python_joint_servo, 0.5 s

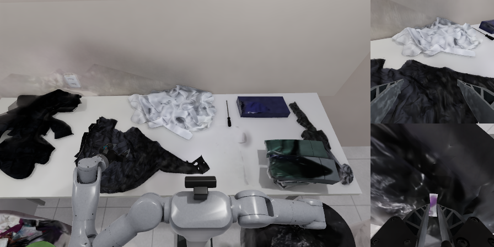R joints 89 18 -167 -55 40 13 6, 38 -661 -250, -6 -38 -92, 66 -71 24, 10. L joints 151 -37 -160 -120 -57 41 -38, 353 395 206, 76 -32 -57, -38 -92 1, 83. Camera -200 39 1247, 56 1 -83, -1 -100 -2
right.servo_j([1.550, 0.310, -2.915, -0.966, 0.707, 0.220, 0.103])
right.gripper.move(0.010)
left.servo_j([2.640, -0.642, -2.791, -2.088, -0.992, 0.717, -0.659])
left.gripper.move(0.083)

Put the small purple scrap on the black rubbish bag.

right.servo_j([1.521, 0.466, -2.915, -0.882, 0.578, 0.166, 0.028])
right.gripper.move(0.000)
